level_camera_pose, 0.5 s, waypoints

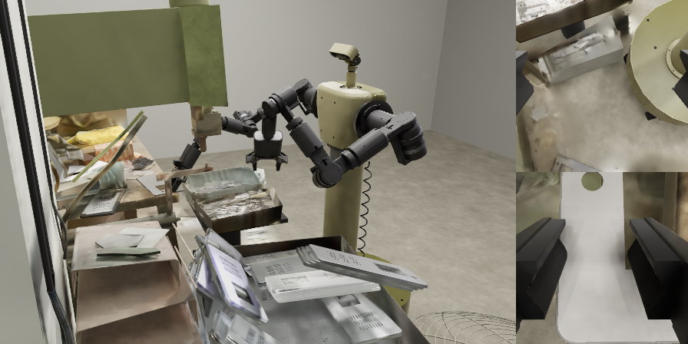R -375 741 1837, -50 81 -32, -52 2 86, 34. L 31 566 1590, -2 80 60, 100 1 2, 72. Camera 802, 0 34 94, 100 0 0
R406685709450581468448502586034 L508642647498580560600501502072

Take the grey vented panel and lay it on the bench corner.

R397692721447582478461500592022
